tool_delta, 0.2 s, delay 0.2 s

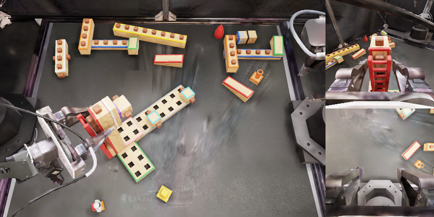R 283 438 248, -32 95 0, 0 0 100, 54. L -125 507 203, 75 30 59, 61 1 -79, 50. Camera 729, 0 91 41, 100 0 0

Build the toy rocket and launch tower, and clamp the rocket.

R500500500500500500499 L501500490500501500503
